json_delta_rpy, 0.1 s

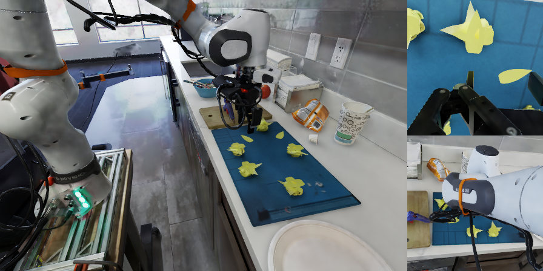R 553 18 87, 1 0 -100, -7 100 0, 69. Camera 289 -535 451, 17 82 -55, 97 -22 -4

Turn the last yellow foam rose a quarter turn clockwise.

{"arm": {"position": {"x": 9.4, "y": 7.4, "z": -0.7}, "rotation": {"roll": 0.0, "pitch": 0.0, "yaw": 1.3}}}
